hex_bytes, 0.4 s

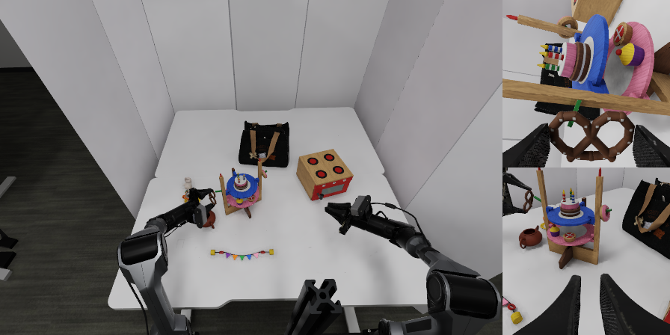R 253 716 478, -78 24 58, 60 1 80, 15. L -174 786 575, 65 28 70, -1 93 -36, 62. Camera 961, -1 73 68, 100 2 0

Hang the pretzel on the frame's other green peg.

800800800800800800DB98098037FF8008008007DC
